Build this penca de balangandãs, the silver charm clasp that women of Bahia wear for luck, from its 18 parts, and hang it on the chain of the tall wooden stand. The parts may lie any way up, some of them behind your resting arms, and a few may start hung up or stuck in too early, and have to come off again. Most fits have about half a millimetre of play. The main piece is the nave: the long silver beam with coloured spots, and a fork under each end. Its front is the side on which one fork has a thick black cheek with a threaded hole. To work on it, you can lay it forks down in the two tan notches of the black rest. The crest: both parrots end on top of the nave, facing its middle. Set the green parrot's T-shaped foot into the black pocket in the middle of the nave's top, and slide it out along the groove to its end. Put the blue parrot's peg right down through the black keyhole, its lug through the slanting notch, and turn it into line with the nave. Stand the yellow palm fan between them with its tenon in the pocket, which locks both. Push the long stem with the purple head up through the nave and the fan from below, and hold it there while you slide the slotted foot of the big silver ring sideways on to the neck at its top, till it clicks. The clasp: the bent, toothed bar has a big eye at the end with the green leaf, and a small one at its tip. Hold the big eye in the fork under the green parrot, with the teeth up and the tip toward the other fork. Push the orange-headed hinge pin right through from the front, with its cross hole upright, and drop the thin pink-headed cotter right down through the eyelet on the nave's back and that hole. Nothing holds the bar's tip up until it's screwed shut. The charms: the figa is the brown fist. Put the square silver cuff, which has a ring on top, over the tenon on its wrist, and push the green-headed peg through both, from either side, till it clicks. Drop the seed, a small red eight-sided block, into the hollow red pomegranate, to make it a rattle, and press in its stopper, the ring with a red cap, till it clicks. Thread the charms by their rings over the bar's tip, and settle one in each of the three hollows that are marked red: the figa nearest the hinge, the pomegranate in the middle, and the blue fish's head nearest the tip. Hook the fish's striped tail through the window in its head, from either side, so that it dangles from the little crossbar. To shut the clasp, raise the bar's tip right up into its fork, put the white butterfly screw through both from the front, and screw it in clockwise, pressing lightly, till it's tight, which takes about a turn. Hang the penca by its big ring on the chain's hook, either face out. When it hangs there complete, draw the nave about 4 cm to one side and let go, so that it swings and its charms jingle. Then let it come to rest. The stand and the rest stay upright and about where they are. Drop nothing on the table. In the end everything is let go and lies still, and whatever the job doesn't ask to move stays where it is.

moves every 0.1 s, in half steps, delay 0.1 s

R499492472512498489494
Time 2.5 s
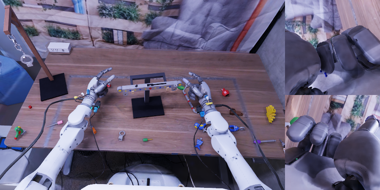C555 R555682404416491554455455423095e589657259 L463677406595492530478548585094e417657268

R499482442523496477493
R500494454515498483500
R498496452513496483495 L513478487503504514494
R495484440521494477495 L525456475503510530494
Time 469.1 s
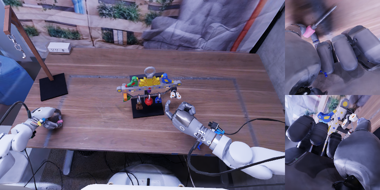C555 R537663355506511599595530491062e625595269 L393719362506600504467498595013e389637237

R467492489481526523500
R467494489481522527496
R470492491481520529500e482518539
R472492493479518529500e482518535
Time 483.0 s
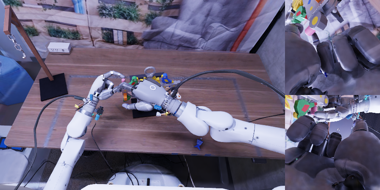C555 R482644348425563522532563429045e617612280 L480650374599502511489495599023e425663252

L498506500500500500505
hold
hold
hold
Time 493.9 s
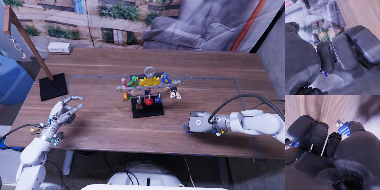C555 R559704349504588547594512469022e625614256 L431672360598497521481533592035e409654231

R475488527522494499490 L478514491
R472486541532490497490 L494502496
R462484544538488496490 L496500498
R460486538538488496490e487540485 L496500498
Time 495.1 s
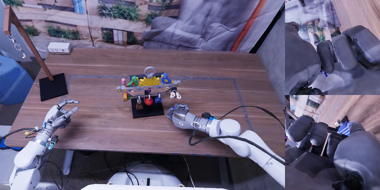C555 R541699371494535593599512502022e616634252 L427674358597498523480537591035e407653229

R470488545536490494490
R474490541532492497490
R481492531522494499490
R483492521514496499490
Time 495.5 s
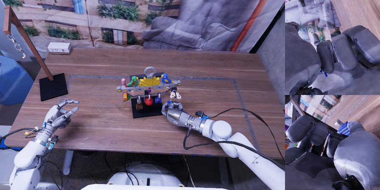C555 R535698378488514598599507511022e610642255 L427674358597498523480537591035e407653229

R481490515512496497490
R481490513510498500490
R484492511508498500490
R486492511506498500490
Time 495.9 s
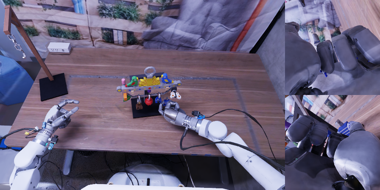C555 R531698380487507599599505513022e607644257 L427674358597498523480537591035e407653229

R486492511506498500490
R486490511508498500490
R488492509506498500490
R494492508
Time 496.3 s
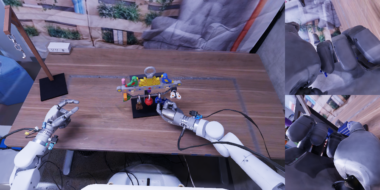C555 R528698380485504599599504515022e605646258 L427674358597498523480537591035e407653229

R500492506
R502492506
R502492504
R500492504
R500494504
R500494504
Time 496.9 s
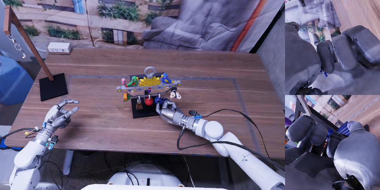C555 R528697381485503599599504515022e604646259 L427674358597498523480537591035e407653229

R500496502
hold
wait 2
R492500498
R484500499
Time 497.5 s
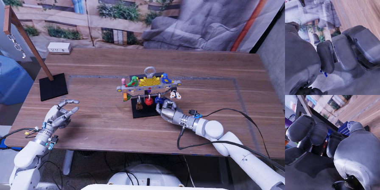C555 R528697381485502599599504515022e604646259 L427674358597498523480537591035e407653229

R476500497500502500490
R474500493
R474500491
R478504491498500502490
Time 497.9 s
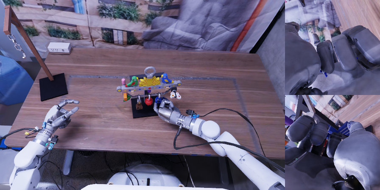C555 R524696381486502599599504514022e603647259 L427674358597498523480537591035e407653229

R482504493
R482504493
R482504493500502500490
R482504493
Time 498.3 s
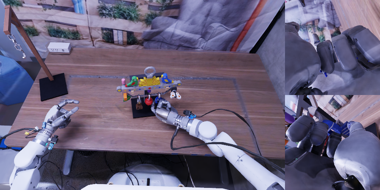C555 R521696381487502599599504513022e603648259 L427674358597498523480537591035e407653229

R486504493e502496506
R492506494e504494508
R496502496
hold
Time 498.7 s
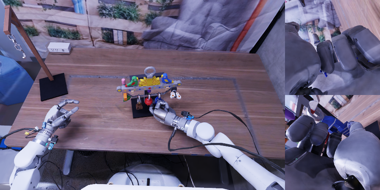C555 R520696380487502599599504513022e603647260 L427674358597498523480537591035e407653229

hold
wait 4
R500500498500498500490
R502502496502496500490
R504502492
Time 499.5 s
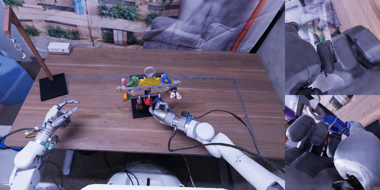C555 R519696380486502599599504514022e603647260 L427674358597498523480537591035e407653229

R506506490
R501506484
R501502484
R501502482
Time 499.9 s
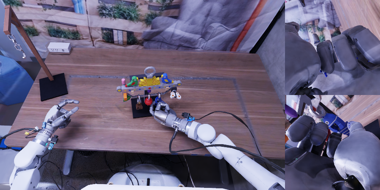C555 R520696378486501599599504514022e604647259 L427674358597498523480537591035e407653229

R503502484
R502502490e510490502
R502500496e508492504
hold
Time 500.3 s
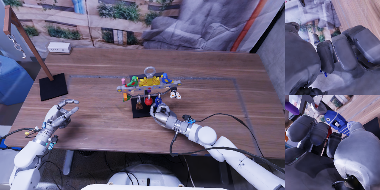C555 R520697376486501599599504514022e605646258 L427674358597498523480537591035e407653229

hold
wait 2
R500508498
R500514500498498500490
R500514500
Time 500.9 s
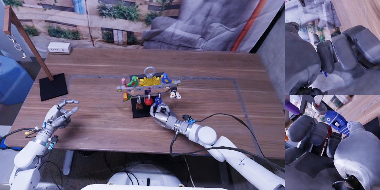C555 R520697375485501599599504515022e605646258 L427674358597498523480537591035e407653229

R500506502
R500502500
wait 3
R500502500498500500514
R500502500498500500505
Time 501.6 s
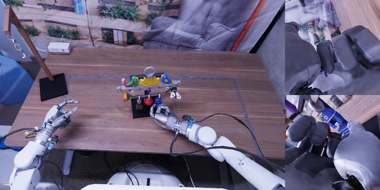C555 R520698375485502599599505515022e605646258 L427674358597498523480537591035e407653229

hold
hold
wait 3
R502496498500500500509
R502494498500500500509
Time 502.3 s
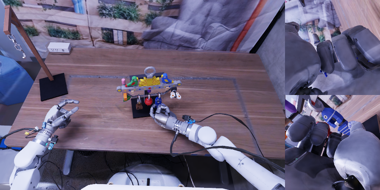C555 R520698375485503599599504515026e605646258 L427674358597498523480537591035e407653229

R502494498500500500513
R504496500500500500510
R505498486500500500505 L516488501511498512505
R507498470 L530476501519498525505
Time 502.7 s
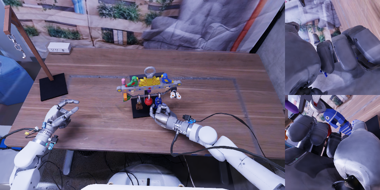C555 R520697375484503599599504516038e606645258 L427674359597499523479536591036e407653229

R514494447 L538468500521498529505
R521488433 L536470500519498527500
R518490445 L524478499515498519500
R528478459 L520480499513498515500
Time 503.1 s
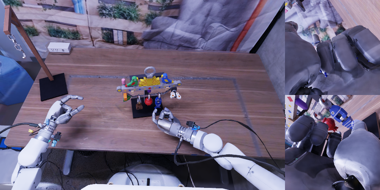C555 R523696365484502599599504516038e612640252 L434669359596514525472519594041e407652228

R541462466 L522482499513498517500
R551454468 L524476499515498519500
R529472477 L514484499511500512500
R533474478 L514484499511500514500
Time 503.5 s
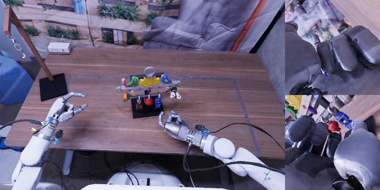C555 R530689359484503599599504516038e619631247 L438666359593524528470507595041e407652227

R545464476 L520484503513498519500
R557456475 L524474503515498519500
R535474482 L516484499509498512500
R539478484 L516486499511498512505
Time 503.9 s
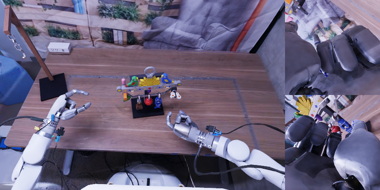C555 R539682355484503599599505516038e624620245 L442663359589532531469496595041e408652226

R553472484 L520486499513498517505
R567466485e516436489 L524480501515498519500
R544482490e507464488 L514484501511500512500
R546490494 L514486499509500512500
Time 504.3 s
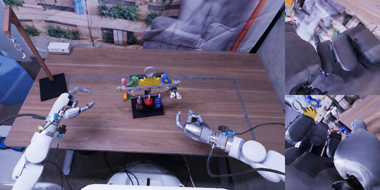C555 R548676352484502599599505516038e627610243 L446660359585539535469484594045e408652225

R562484495 L518484501513498517500
R578480498 L524478501515498519500
R552490498 L514486501509498512500
R552498506 L514486501511498512505
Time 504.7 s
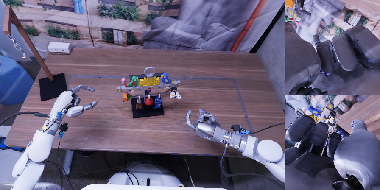C555 R559673351484502599599505516038e627607239 L449657359580546539470474592045e408652225

R563500513e495530472 L520488501513498517505
R581498522e493542468 L526482499515498521500
R557496517502506500500 L514484499511498512500
R553498526 L514486499511498512500
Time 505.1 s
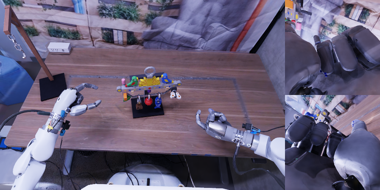C555 R570673353483503599599505516038e626611234 L453655359574551544473463589048e409653225

R559508529e486556495 L520488501511498518500
R574512539e482570501 L524482501515498519500
R549502532 L514486501511500512500
R523492519 L520486501513498515500
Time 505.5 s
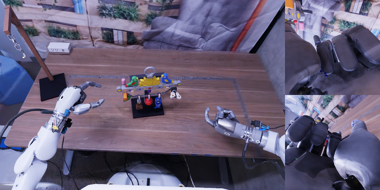C555 R580675357484503599599504516038e624619233 L457653360567556549477453585048e410653224

R504498504 L530480503519498527500
L540470500523498531505
Re494514496 L540472502523498531505
Re494516494 L540472500523498529505
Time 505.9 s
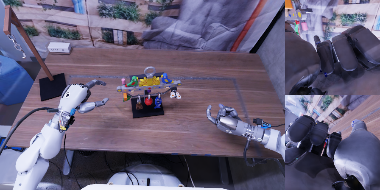C555 R581674358485503599599504515038e624620234 L462650360554561558486439578051e411654224

R502498502 L540474500523498529500
L542474500523498529500
L542474502523498529500
L542474502523498529500
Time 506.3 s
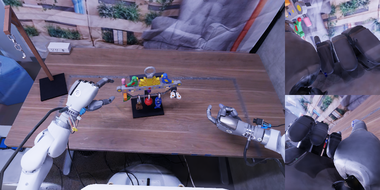C555 R582674359485502599599504515038e623622233 L470647360539562568500426567054e412654224

L542474500523498529500
L544476500521498531506
L544476500521498531506
L544476500523500529505
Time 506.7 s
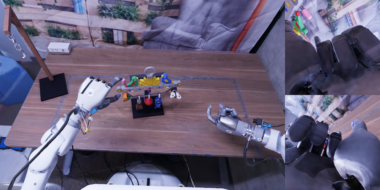C555 R582674359485502599599504515038e623622233 L477643361523558578516418555058e413655225

L544480498523500529500
L544482500523498531500
L546480500523498531500
L546480498521500529500e489500523
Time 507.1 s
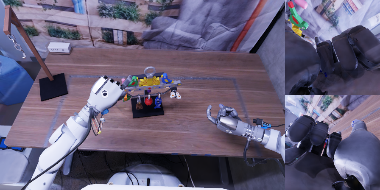C555 R582674359485502599599504515038e623622233 L483641361511549586532416544061e413656227

L544482498521500529500e487498525
L544486498523500531505
L546486498523500531505
L546486498521500531500
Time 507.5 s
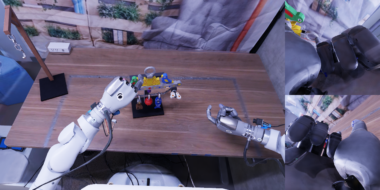C555 R582674359485502599599504515038e623622233 L491638361498534594553420530063e411656232

L546486500521500531500
L546488500523500531500
L546490498523500531500
L546490498521498529500
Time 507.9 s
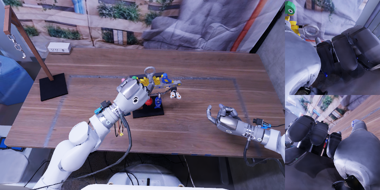C555 R582674359485502599599504515039e623622233 L499636362490518598570431519064e410656238

L542490498519500527500
L534492496513502517500
L520494505509500512500
L511496514506500508500
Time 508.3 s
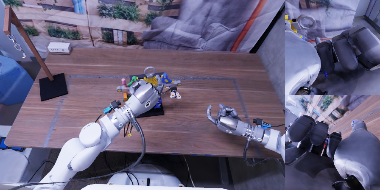C555 R582674359485502599599504515039e623622233 L505635362488505599580441513064e410657244

L509496516504500506500
L507498518504500506500
L507498516504500506500
L505498516504500506500
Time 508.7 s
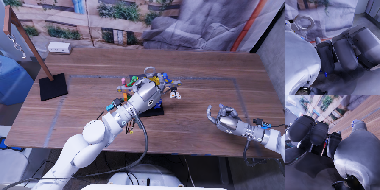C555 R582674359485502599599504515039e623622233 L506635365487501599582444511064e411657247

L505498514
L504498508
L504500504
hold
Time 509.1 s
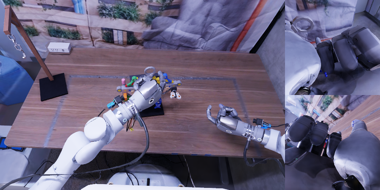C555 R582674359485502599599504515039e623622233 L507634367487500599583446511064e411657250

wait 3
L499500516500498502500
L497500528498496502500
L497498530
L499496522
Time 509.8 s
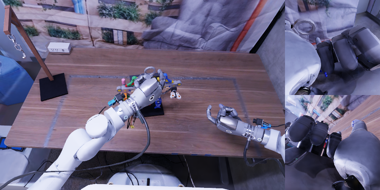C555 R582674359485502599599504515039e623622233 L507635370486500599584447512064e412658252

L499498518
L499500516
L499498516
L497498516
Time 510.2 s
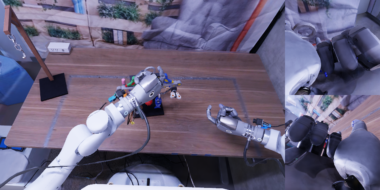C555 R582674359485502599599504515039e623622233 L506635373486500599584447512065e413658255

L498500508500498500488
L500502502500498500488
L504502498500500500488
L504502498500500500495
